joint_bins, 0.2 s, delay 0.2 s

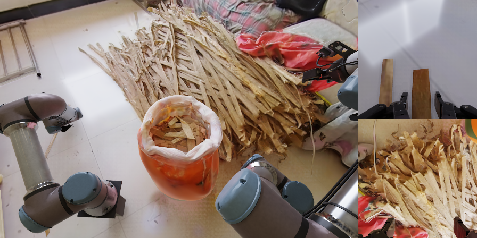R joints 46 -127 110 -95 -69 -42, 379 -442 745, 51 1 -86, -4 100 -1, 88. L joints 124 -11 73 -176 -110 218, 631 869 24, 49 -6 -87, -13 -99 0, 43. Camera -150 50 1265, 53 0 -85, 5 -100 2

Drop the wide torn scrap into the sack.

128 128 128 128 128 128 255 128 129 127 128 128 128 125
